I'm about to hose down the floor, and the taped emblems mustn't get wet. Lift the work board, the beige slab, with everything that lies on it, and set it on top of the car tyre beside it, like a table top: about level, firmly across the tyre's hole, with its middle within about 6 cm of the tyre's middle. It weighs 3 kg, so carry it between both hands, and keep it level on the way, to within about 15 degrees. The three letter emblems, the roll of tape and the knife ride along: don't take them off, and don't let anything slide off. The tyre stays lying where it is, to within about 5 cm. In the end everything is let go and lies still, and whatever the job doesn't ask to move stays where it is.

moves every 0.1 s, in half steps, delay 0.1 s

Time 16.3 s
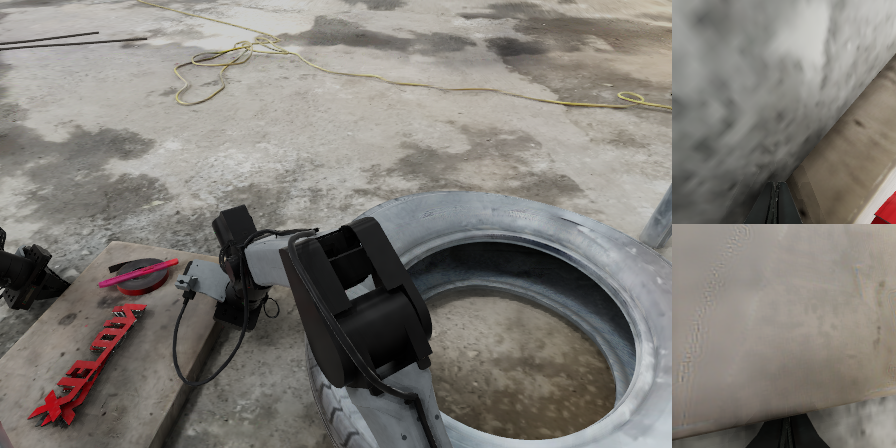C537 R456658396462585537519468593002 L380661410555574537548435559002

R268246416528430582500 L682366544529518420500
R270248416528430580500 L682368544530520422500
R270250416526428580500 L681370542530520422500
R270250416526428580500 L681370542528520422500
R270250414526430580500 L681370542528520422500
R270250416526430580500 L679370542530520422500
R270250416526430580500 L679370542530520422500
R270250416526430580500 L681370542528520422500
R270250416526430580500 L681370542530520422500
R278266406525426576500 L675364539532520423500
R288282395524424571500 L670360536534520423500
R292278395533418566500 L664350535540520423500
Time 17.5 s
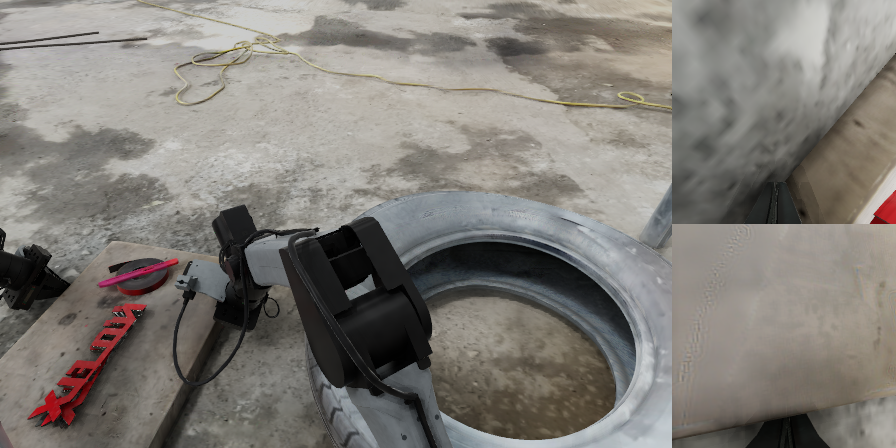C537 R455658396462585538518467593002 L380661410556574538547434559002

R294274394539412565500 L659340534545522426500
R298270393548406559500 L659332532548526430500
R300270393553402554500 L658328530551528433500
R302272390558398551500 L656324529556530436500
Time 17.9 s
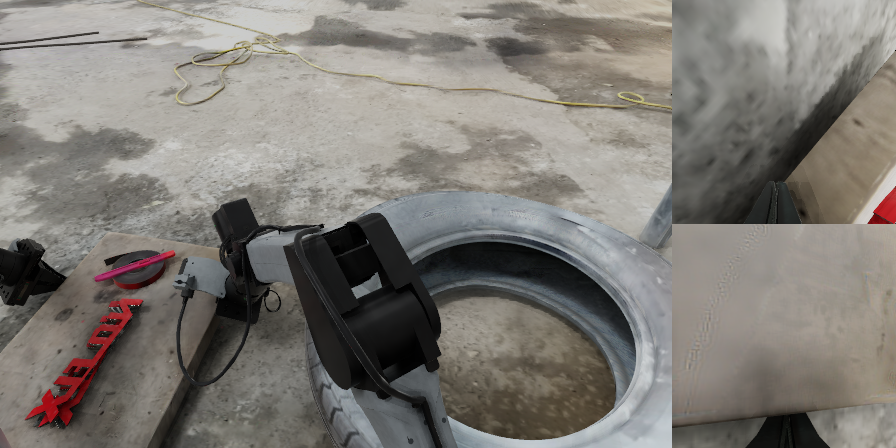C537 R455653396460582541508459591002 L380656410558570541547430554002

R305274388564394547500 L656320527556530438500
R307278385565394545500 L653320525558530438500
R310282382564394541500 L653320525558532440500
R312290380560398540500 L651322524556532440500
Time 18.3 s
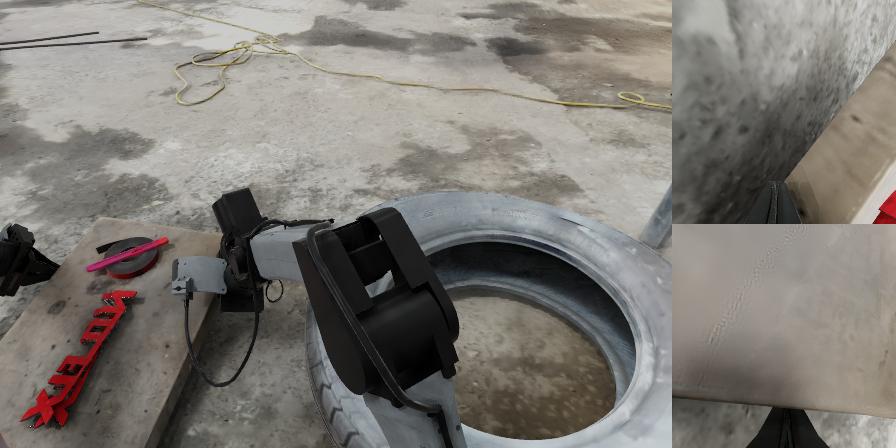C537 R455643396457577547484442580002 L380647409559567545552426542002

R313298380558400540500 L651326524556530440500
R314312382545410545500 L651340526550528438500
R314326383533418548500 L652354528543526437500
R315336385524424552500 L652362530539524436500
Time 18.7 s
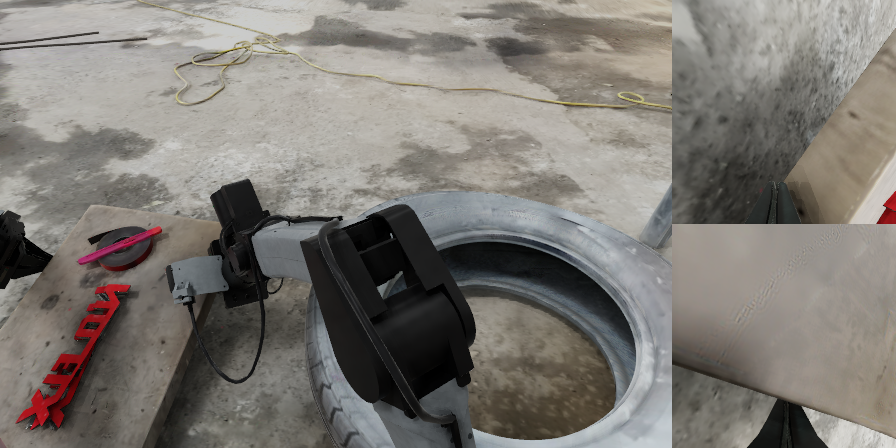C537 R455638396455574551468434568001 L379642409560564548555424533002

R315340385520426555500 L652366532535524437500
R313340386518428555500 L652366530535522435500
R315340385516428556500 L652366532535522435500
R315340385516430556500 L652366530535522435500
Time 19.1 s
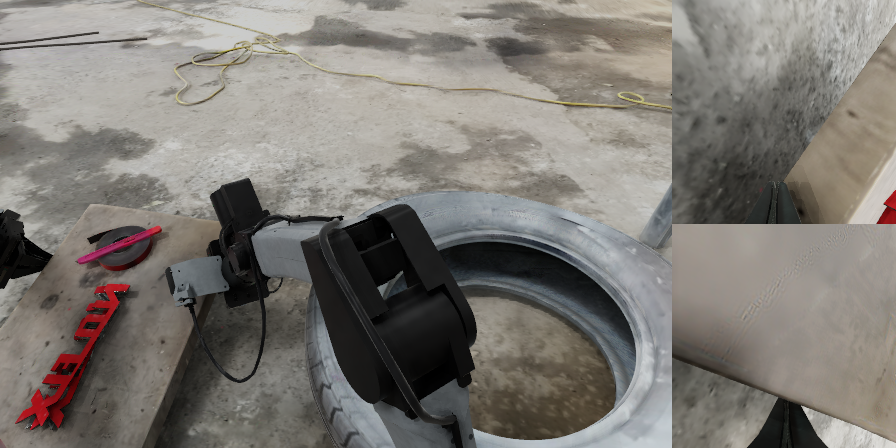C537 R455638396455573551467433567001 L379642409560564548555424533002

R313340386517430558500 L652366530535522435500
R315348377514434562500 L646398531522516425500
R315354369511440567500 L640432530512510417500
R316360363507442570519 L635440525507506412516
